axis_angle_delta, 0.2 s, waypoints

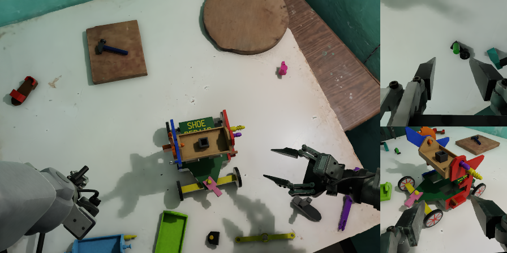R 377 -30 157, 30 84 -46, 95 -28 10, 59. L 301 421 92, 21 15 -97, -79 61 -8, 43. Camera 183 140 922, 33 2 -94, 6 -100 0

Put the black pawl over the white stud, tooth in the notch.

right position: 0.0 0.0 0.0; rotation: 0.17 -0.52 -0.84 0.1
left position: -0.1 0.5 -0.2; rotation: 0.77 0.62 0.15 3.0; gripper: 4.4
